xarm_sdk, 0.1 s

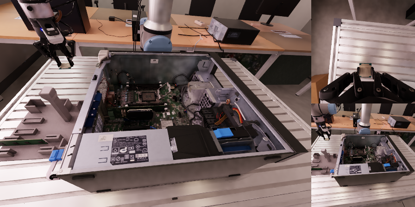R 153 -390 82, 0 0 -100, -9 100 0, 43. Camera 689 -77 389, -67 13 -73, 12 99 7
arm.set_servo_cartesian([153.3, -389.9, 82.3, -179.8, 0.1, -174.8])
arm.set_gripper_position(415)

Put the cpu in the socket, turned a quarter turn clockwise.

arm.set_servo_cartesian([179.7, -333.0, 159.3, -179.8, 0.1, -192.2])
arm.set_gripper_position(24)
